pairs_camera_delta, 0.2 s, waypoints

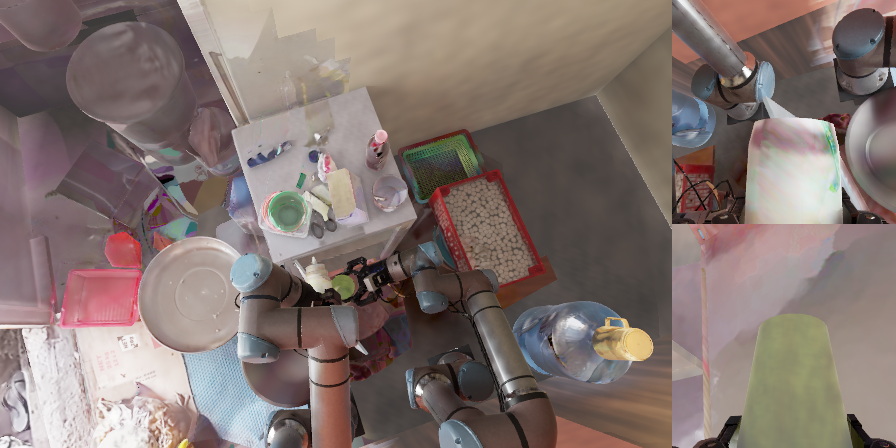R 18 203 1256, -85 38 36, 20 87 -45, 76. L -27 215 1001, 45 40 80, -89 31 34, 64. Camera 1705, 0 -26 -96

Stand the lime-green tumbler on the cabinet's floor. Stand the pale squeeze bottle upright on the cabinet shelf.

R: position x=-2 y=+0 z=+18 rotation rx=+0.7 ry=+1.8 rz=+2.8 grip=-40 | L: position x=+19 y=-12 z=-2 rotation rx=+3.6 ry=+2.6 rz=+3.7 grip=-40
